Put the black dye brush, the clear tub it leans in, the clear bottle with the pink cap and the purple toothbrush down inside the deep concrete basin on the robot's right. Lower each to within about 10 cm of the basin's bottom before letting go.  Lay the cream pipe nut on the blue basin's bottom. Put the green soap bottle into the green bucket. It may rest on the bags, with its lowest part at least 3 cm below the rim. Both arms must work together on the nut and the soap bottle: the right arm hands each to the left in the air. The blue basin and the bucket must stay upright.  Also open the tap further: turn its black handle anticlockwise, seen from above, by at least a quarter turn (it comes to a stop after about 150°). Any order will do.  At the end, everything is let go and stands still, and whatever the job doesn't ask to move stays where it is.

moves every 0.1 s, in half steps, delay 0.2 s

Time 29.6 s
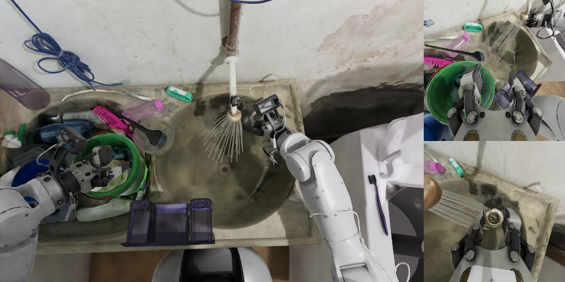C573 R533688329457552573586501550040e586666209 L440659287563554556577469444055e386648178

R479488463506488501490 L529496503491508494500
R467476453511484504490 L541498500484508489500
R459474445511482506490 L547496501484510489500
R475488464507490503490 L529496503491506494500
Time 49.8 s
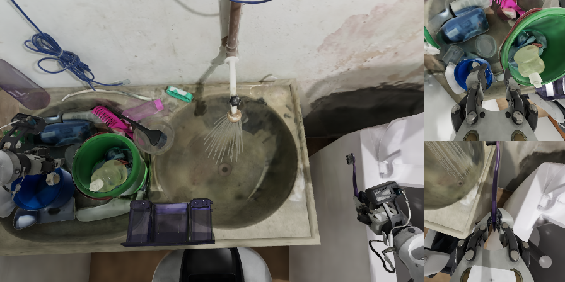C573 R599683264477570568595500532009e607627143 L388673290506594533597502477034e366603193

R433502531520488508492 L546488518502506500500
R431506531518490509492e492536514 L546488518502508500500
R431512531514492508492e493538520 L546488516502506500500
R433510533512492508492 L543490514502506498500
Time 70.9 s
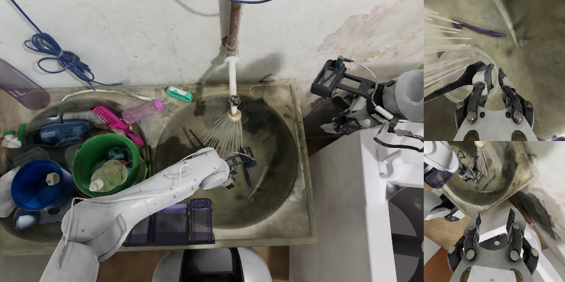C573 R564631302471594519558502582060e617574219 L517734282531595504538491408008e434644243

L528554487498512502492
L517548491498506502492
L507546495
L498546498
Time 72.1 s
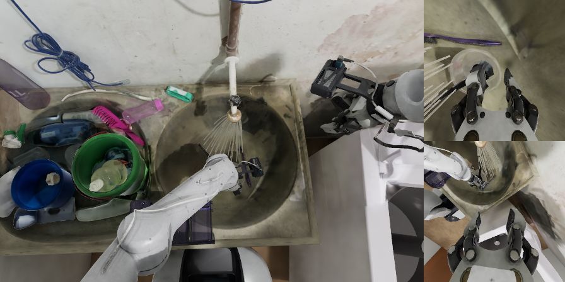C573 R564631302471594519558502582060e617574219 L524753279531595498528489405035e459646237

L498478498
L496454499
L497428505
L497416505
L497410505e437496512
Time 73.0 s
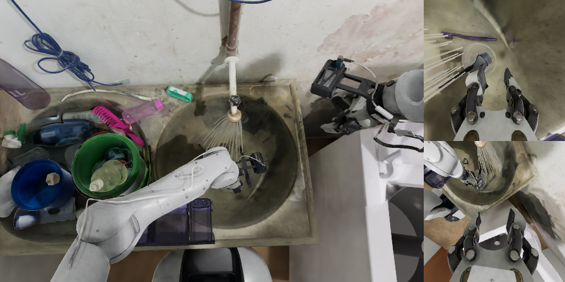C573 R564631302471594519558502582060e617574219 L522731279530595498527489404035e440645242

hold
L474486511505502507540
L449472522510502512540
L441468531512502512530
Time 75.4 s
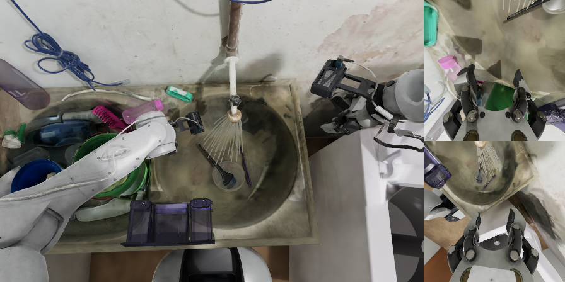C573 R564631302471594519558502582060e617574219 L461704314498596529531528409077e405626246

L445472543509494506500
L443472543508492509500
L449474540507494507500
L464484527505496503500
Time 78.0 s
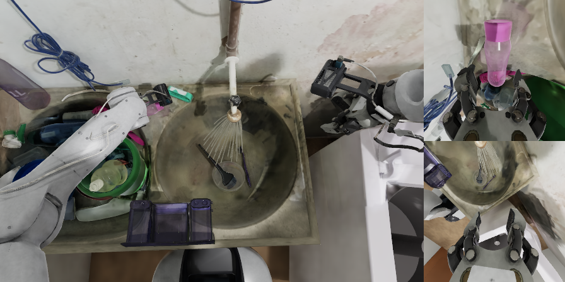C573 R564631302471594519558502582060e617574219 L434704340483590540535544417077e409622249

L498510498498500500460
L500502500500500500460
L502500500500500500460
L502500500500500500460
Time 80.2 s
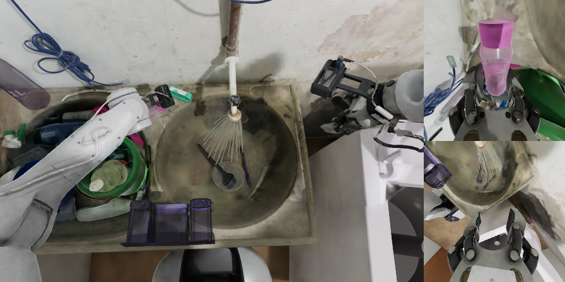C573 R564631302471594519558502582060e617574219 L439696332482591538537542417047e404621247

L566512463493500497490
L541508478
L541510478495500497490
L549516468495498497490e518498509
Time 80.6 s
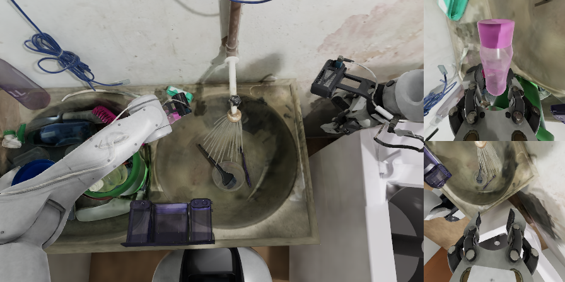C573 R564631302471594519558502582060e617574219 L450698326483592535538538416047e408623249

L564522462493500497490e525498512
L539512479
L535514479496502499490
L542524472493500497490
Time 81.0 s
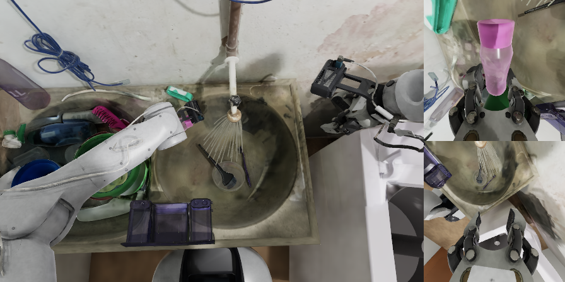C573 R564631302471594519558502582060e617574219 L461701319485594531539534415047e413624250

L556534461491502496490
L532522476e516494507
L530526476496502499490e518494509
L536532475496502499490
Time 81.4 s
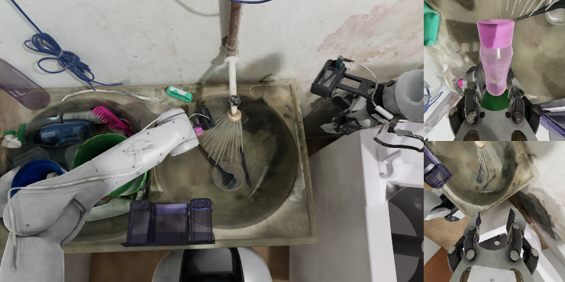C573 R564631302471594519558502582060e617574219 L470706314488596526540529413047e417626251

L548542463493504497490
L528528476
L524532477496502499490
L532544474493502497490e529510501
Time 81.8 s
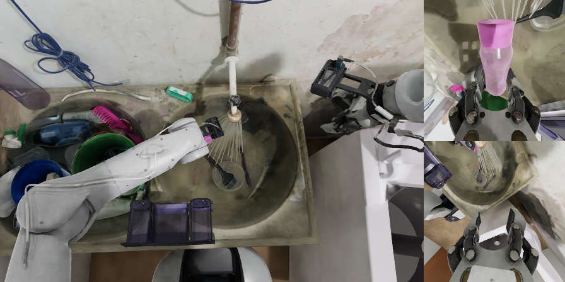C573 R564631302471594519558502582060e617574219 L477712308490597523538525411047e422627251

L540554464491504498490e535514500
L521530480
L519534480496502499490
L526550475493502497490
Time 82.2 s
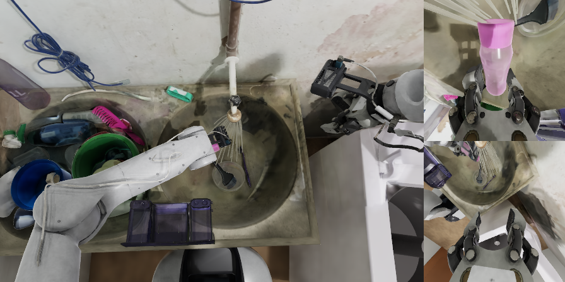C573 R564631302471594519558502582060e617574219 L483719303492598520537521410047e426630251

L532562465491504498490
L518538478
L515538481496504499490
L523552479496506499490
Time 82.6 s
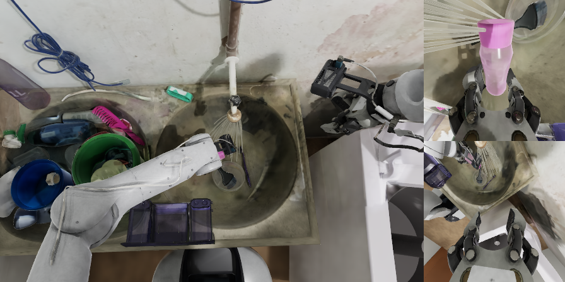C573 R564631302471594519558502582060e617574219 L488729298494599515536517408047e432634250

L527564469494506499490
L514538479
L509540484496502499490
L515556483496504499490
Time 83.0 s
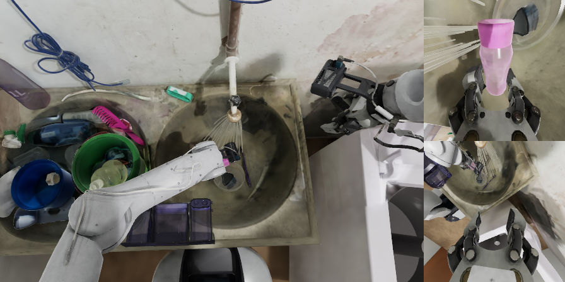C573 R564631302471594519558502582060e617574219 L493739294496599512533513406047e438639247

L516560475
L511550484498502500490
L505546493
L500544498
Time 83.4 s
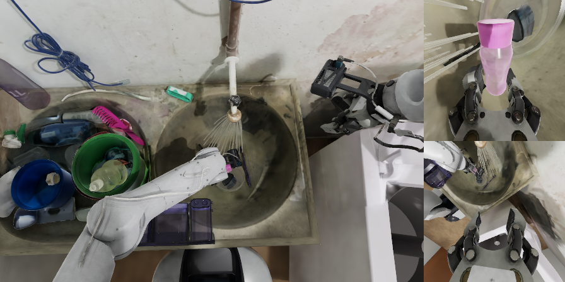C573 R564631302471594519558502582060e617574219 L496749290497599510531511405047e446642244

L497540496
L498522498498500500519
L501508496498500500519
L503504493500500500516
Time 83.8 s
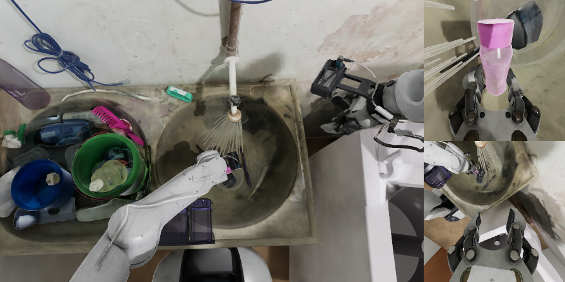C573 R564631302471594519558502582060e617574219 L495756291497599510530511405048e454645240

hold
hold
hold
hold
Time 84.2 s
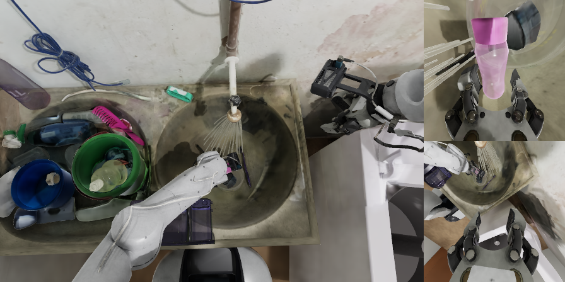C573 R564631302471594519558502582060e617574219 L496757290498599510530510405065e456645239

L502470500
L502442500
L505412503
L504396501
L500392508502500489500e412478519
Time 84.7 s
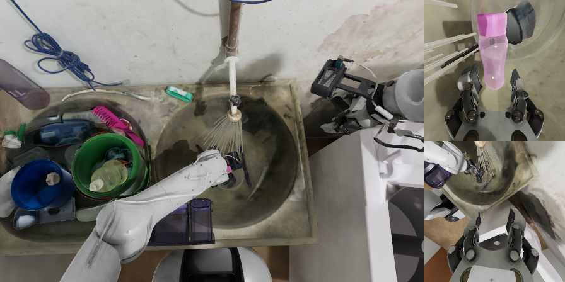C573 R564631302471594519558502582060e617574219 L495750289496599509531510405065e446643243

L493394516503498483500e408480509
L480398524505494475500
L475396531509494470500
L465398533509492470500
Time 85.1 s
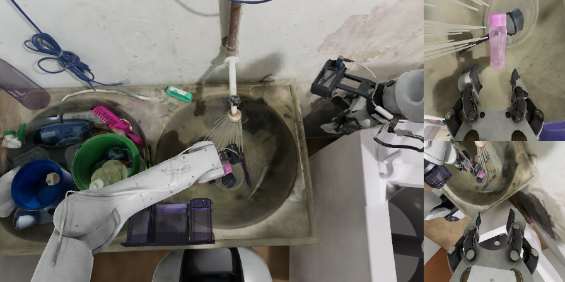C573 R564631302471594519558502582060e617574219 L494729291504599511532509406065e428638247

L469398532508492468500
L469398532508494468500
L467398533509494470500
L468398535509492470500e435486465
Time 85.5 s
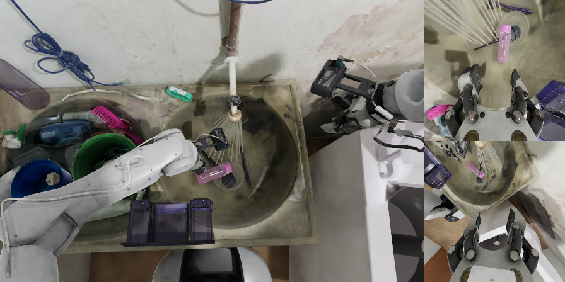C573 R564631302471594519558502582060e617574219 L488708297526595516539505408065e408632244

L468398535509492470500e440488462
L481442518505496481500
L493482505
L503500495
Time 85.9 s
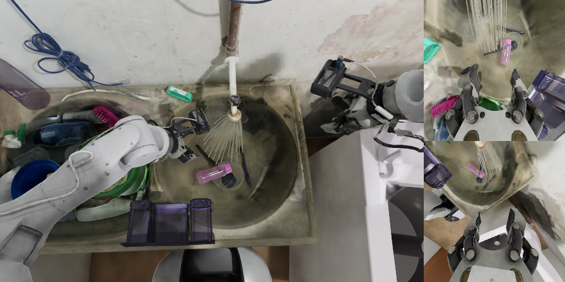C573 R564631302471594519558502582060e617574219 L482689303543587523544502410065e396628238

hold
hold
hold
hold
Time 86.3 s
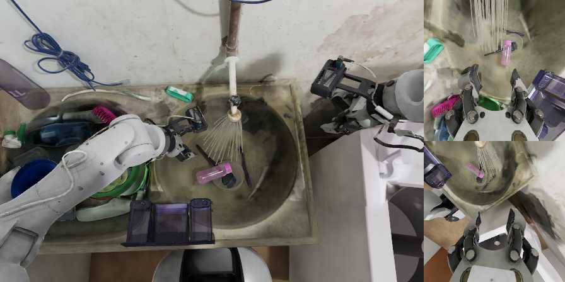C573 R564631302471594519558502582060e617574219 L482688303544587523544501410065e395628238

hold
hold
hold
hold
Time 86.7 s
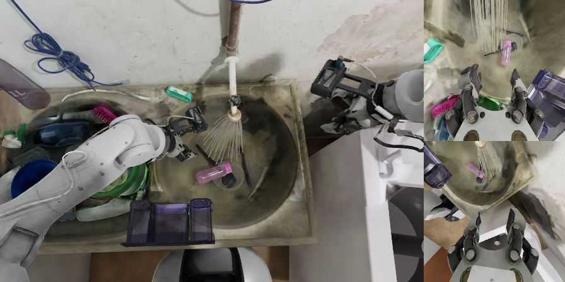C573 R564631302471594519558502582060e617574219 L482688303545587523544501410065e395628238

hold
hold
hold
hold
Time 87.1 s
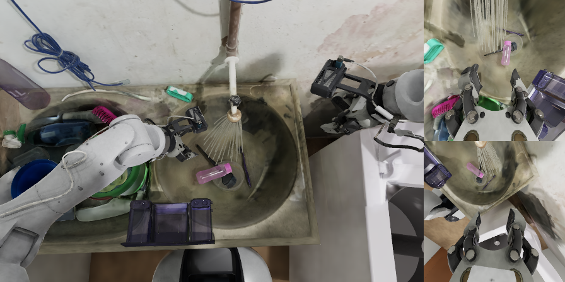C573 R564631302471594519558502582060e617574219 L482688303545587523544501410065e395628238

hold
hold
hold
hold
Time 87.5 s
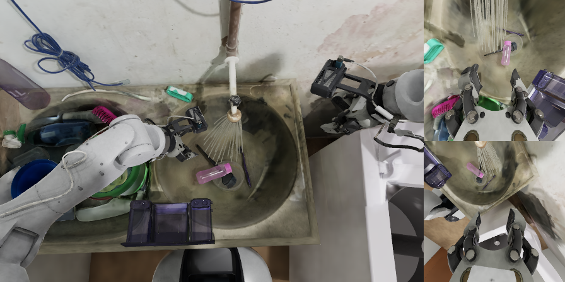C573 R564631302471594519558502582060e617574219 L482688303545587523544501410065e395628238

done
